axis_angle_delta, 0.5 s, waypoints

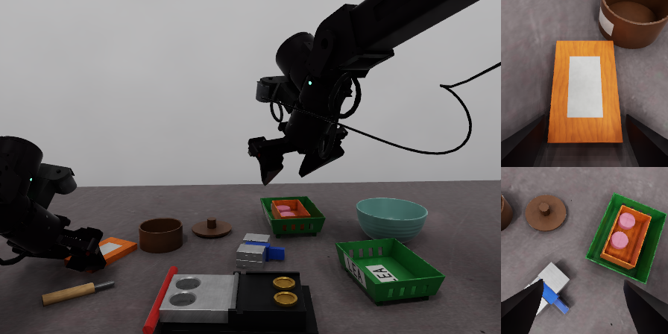R 443 -97 133, 55 22 -81, 44 -89 6, 70. L 413 218 13, 60 -37 -71, -52 -85 1, 70. Camera -224 4 307, 97 -7 -23, -7 -100 0

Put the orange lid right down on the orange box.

right position: -5.3 2.4 2.6; rotation: 0.01 -0.30 0.96 15.7; gripper: 7.1
left position: 0.2 0.0 0.1; rotation: -0.03 -1.00 -0.01 0.4; gripper: 4.7
